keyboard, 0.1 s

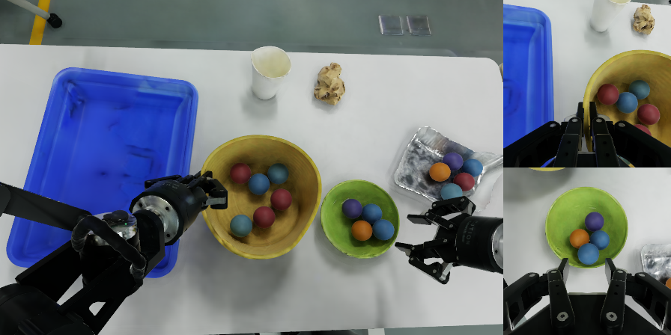R 322 609 82, -33 92 22, 49 -3 87, 52. L -32 571 162, 31 78 54, 95 -26 -17, 9. Camera 714, 8 95 30, 100 -8 0

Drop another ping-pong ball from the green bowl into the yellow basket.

R> a1 f1 L> x9
